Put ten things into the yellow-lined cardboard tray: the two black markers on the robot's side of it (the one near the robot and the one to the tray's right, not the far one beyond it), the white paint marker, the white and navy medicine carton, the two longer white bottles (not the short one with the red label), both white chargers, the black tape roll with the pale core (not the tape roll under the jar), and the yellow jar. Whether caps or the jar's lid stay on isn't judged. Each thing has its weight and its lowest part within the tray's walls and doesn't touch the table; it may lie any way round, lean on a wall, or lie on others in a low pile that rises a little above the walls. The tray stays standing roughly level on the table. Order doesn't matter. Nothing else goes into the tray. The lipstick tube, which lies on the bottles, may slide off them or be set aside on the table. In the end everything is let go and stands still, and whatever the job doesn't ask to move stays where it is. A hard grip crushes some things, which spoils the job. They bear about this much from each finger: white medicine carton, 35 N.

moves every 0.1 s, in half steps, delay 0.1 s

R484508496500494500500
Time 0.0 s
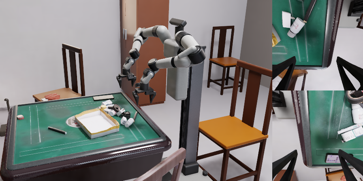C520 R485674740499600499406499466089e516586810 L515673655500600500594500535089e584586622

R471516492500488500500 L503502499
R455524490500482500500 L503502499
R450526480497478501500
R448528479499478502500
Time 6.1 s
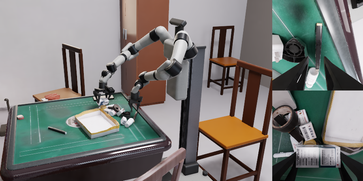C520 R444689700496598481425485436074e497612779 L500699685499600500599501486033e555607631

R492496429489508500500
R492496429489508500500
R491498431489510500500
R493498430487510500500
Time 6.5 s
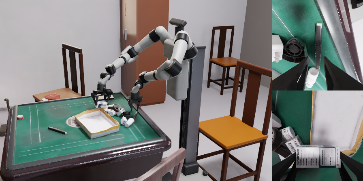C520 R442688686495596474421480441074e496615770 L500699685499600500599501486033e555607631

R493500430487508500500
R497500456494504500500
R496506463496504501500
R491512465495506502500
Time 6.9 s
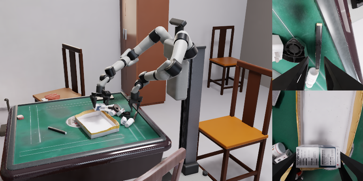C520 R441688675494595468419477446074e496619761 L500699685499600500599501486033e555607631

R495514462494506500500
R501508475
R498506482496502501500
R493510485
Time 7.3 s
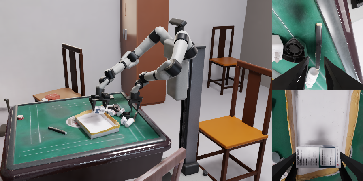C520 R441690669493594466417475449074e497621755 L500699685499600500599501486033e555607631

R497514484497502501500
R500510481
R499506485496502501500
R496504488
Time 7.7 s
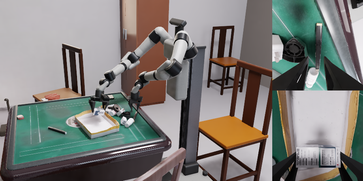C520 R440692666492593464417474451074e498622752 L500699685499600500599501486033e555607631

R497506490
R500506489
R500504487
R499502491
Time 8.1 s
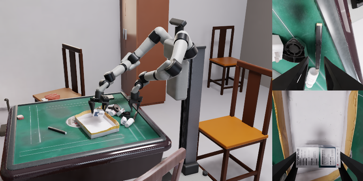C520 R440694664492593464416474452074e498623750 L500699685499600500599501486033e555607631

R497500497
hold
hold
hold
hold
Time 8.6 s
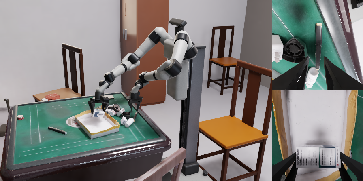C520 R440694664492593463417473452074e498623749 L500699685499600500599501486033e555607631

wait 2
R498502482498502499500 L502516494
R495506466 L506532489500504500500
R499514455 L506544489
R504518453 L502542494
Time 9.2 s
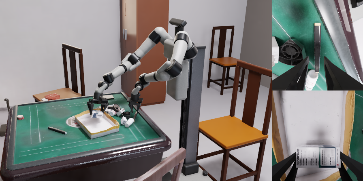C520 R438695661491593463416473453074e499622745 L501703684500600500599500484033e555608631

R506526470 L497534501
R507530486 L497526508
R505530498 L497514508501502503495
R502526501 L496506505499500502495
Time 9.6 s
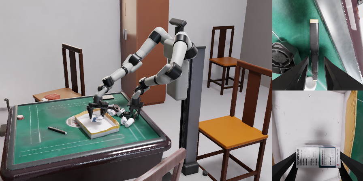C520 R438700656491592463416473453074e501622735 L502709683500600500599500484032e555611632

R503512497500500500514 L494500504499500502490
R504502495500500500514 L494500504502500501490
R501498496500500500510 L497500501502500501490
L496500501499500502490
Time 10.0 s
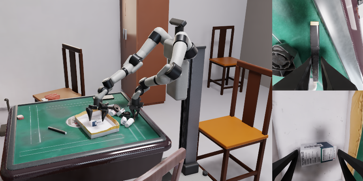C520 R438703656491592463416473453086e502622734 L502709684500600500599500484018e555612632

L497500501499500502492
L496500501500500500493
L498500499500500500495
L500500500500500500495
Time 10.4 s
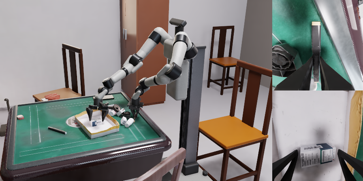C520 R438702656491592463416473453086e502622734 L501709684500600500599500484014e555612632

R502484507 L499484502500500500505
R503468514 L499466504
R494454530502506501500 L499442504
R485450548504514499500 L494426498499498502500
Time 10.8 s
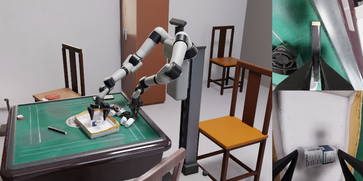C520 R441699655492592462416473453086e501622738 L502706685500600501599500483014e555611632

R489470566508522494495 L474440478498492506500
R494486575509528493495 L456456463497486508500
R494496581510530491490 L447468453497484508500
R497498580510530491490 L447476451497484508500
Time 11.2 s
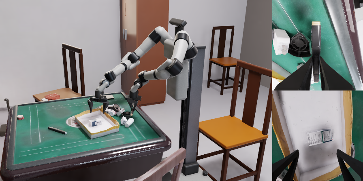C520 R439693667489594467408478467080e498621749 L496696682496600500599505489015e556605630

R498500578510530491490 L449478454497484508500
R501500575509530493490 L448478456497484509500
R499502574509530493490 L445486457499484510500
R498506576510530491490 L443494456499484510500
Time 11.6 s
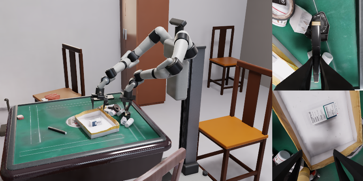C520 R439692681489596475402485486064e497621758 L485692673490599497599510500015e555604630

R498506576509532493490 L441498458499484510500
R499506574507532492490 L448506468499486508500
R499506574507532492490 L444504467500486511500
R496504575509532493490 L443504465500486511500
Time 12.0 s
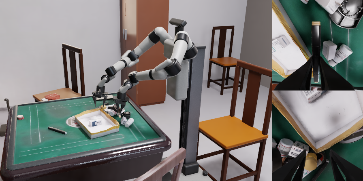C520 R439693695491598484401492507049e497621763 L473692663483598494598517511015e553606631

R499506574509532493490 L443504463499486510500
R500504570507530492490 L444506465499486510500
R500506572507530492493 L441504468500486511500
R499508574509532493500 L440504466500486511500
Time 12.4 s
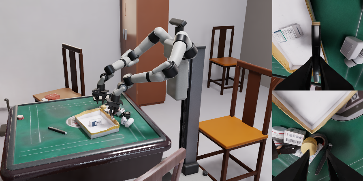C520 R439694709494599491404497528034e497621768 L462692654477597490594524522015e550610634

R500514572509532493500 L443508465499486510500
R503518569507530492500 L444512467499486510500
R504530567507528492500 L443514469499486510500
R502538566507526492500 L442514471499486510500
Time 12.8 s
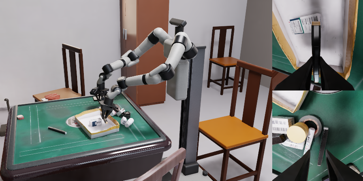C520 R439696721497600496412499547033e498623770 L450694645472595486589531532015e545615638

R502528541505516493500 L446512474500488511500
R504514518503506497500 L454510481501492509500
L463508485500494506500
L479504494
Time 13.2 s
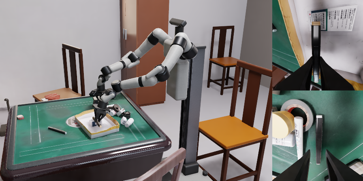C520 R439701728501600499416501555033e499625771 L441697638468593483584537540015e539618644

L479500499501496504500
Re496486501 L479502493501496504500
Re496486501 L477500492499496504500
R494498504 L483502494
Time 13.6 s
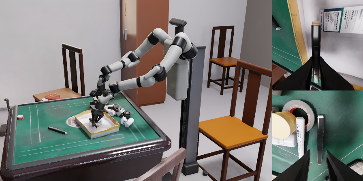C520 R440700727501600499417501555033e498625771 L437697636466592481582539542015e536619648

R496500505 L485502499501498504500
L485498499
L489500496
L489500496499498502500
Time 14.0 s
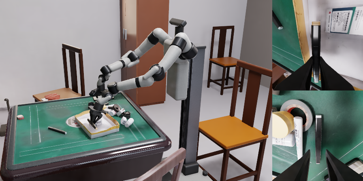C520 R439700728501600499417501555033e498624771 L434698634465592480581540544015e534619651

L488500498
L489498502
Re496486501 L493498502
Re496488499 L496496501
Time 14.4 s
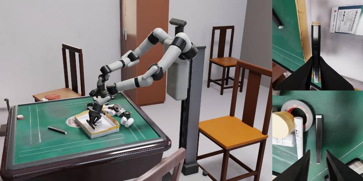C520 R440701728501600499417501555033e498623771 L433699634465592480580540545015e532619653

R497496501 L496496501
L496496501
L496496501
L497496501
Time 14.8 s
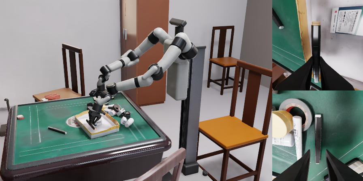C520 R439701729500600500417500555033e498622771 L433698634465591480580540544015e532619653

hold
hold
hold
hold
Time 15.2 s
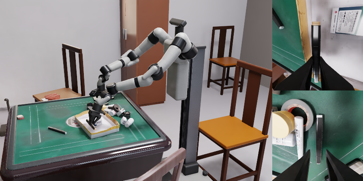C520 R440700728501600499417501555033e498622771 L433698634465591480580540544015e532619653

hold
hold
L495514502500500500490
L490526503
L495538507
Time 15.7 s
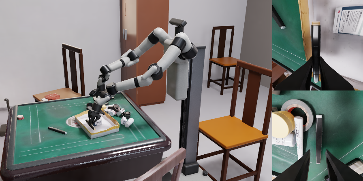C520 R440700728501600499417501555033e498622771 L432699633464591479579542544015e531619654

L502542513
L502536511
L503530510
L501518509502500501514
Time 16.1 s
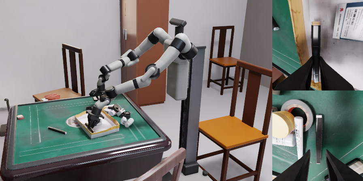C520 R439700728501600499417501555033e497622771 L431705633464591479579542544014e528621660

Re496490499 L503512510502500501514
Re496490499 L502506505500500500512
R495500502 L504504501
hold
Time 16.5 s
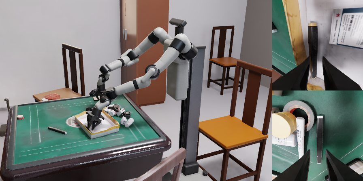C520 R439700728500600499417501555033e497621771 L431706634463591480579542545026e528622661

R503504499
hold
R501516503 L505484504
R501528504500496500500 L511468506
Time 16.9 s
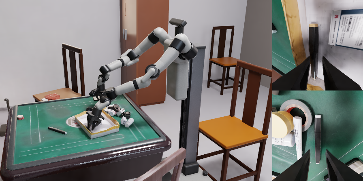C520 R439700728500600499417500555033e497621771 L432707635464591480579542545026e528621660

R499534504 L515452501501506498500
R504536501 L514434490496510499500
R504530495 L522450491496522494500
R504524489 L532474501494532492500
